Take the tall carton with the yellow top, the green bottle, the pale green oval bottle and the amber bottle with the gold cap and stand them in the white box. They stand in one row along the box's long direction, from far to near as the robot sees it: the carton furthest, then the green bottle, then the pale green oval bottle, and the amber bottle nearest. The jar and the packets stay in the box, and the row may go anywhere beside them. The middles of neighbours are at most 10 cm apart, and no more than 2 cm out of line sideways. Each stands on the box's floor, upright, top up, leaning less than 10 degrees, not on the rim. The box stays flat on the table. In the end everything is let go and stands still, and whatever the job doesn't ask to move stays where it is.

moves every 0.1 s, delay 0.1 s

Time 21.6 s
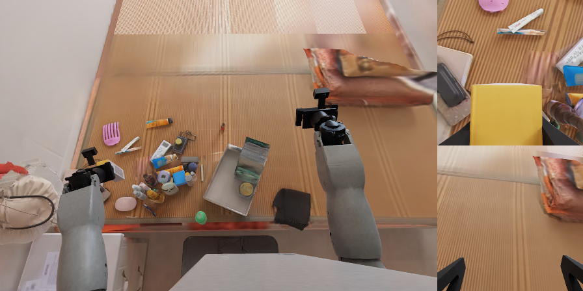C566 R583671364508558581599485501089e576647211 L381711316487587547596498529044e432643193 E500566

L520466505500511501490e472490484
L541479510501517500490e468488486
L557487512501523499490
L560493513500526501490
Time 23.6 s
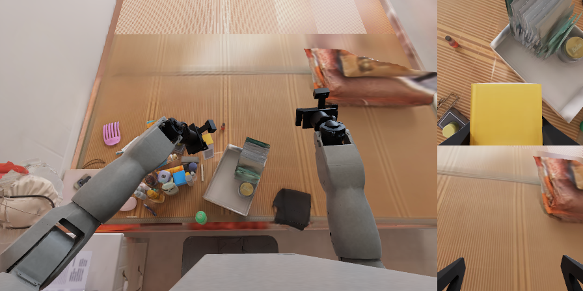C566 R583671364508558581599485501089e576647211 L485700340546588514532498405044e408629240 E500566

L582515526502517499490e562506552
L568523522501510498490e559507537
L541529511500505498490e544508519
L518529503
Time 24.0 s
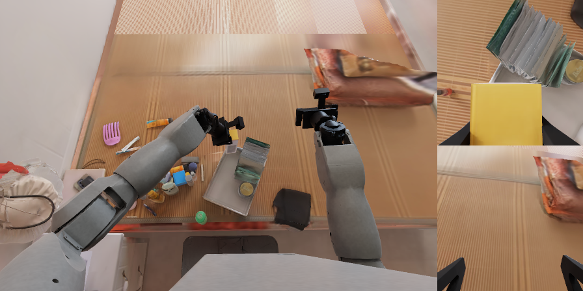C566 R583671364508558581599485501089e576647211 L511706349549587507514500401044e425630256 E500566

L505523498
L500518498
L502508498
L504503498
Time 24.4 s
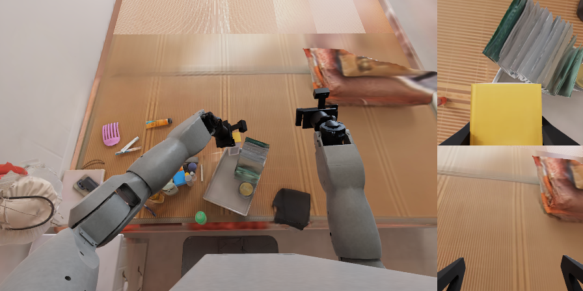C566 R583671364508558581599485501089e576647211 L511714349548587506513499401044e432631257 E500566

L505500498
L506498500
L505498500
L505498500
L504498500
L505498500
L505499500
L504499500
L504499500
L504499500
L504499500
L503499500
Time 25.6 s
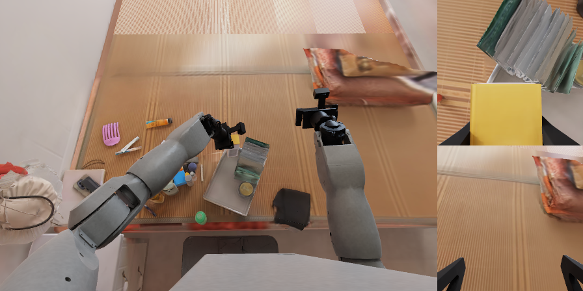C566 R583671364508558581599485501089e576647211 L511716348548588505513499401044e431632257 E500566

L502500500
hold
hold
L502504501
L502508502
